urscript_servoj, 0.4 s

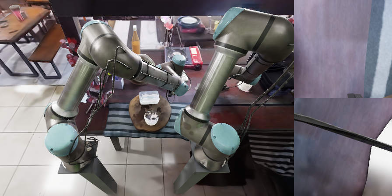R joints 55 -59 115 -146 -90 37, 515 -526 45, 0 0 -100, 95 32 0, 66. L joints 29 -49 91 -129 -88 -153, 440 -181 62, 0 6 -100, -100 -3 0, 1. Camera -265 -13 901, 63 0 -78, -1 -100 0
servoj([0.9644, -1.0348, 2.0118, -2.5456, -1.5736, 0.6412]) # right
rq_move(63) # right
servoj([0.5011, -0.8572, 1.5814, -2.2499, -1.5421, -2.6737]) # left
rq_move(253) # left

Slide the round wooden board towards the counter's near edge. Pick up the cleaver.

servoj([0.8944, -0.9802, 1.9028, -2.4914, -1.5738, 0.5623]) # right
rq_move(64) # right
rq_move(254) # left
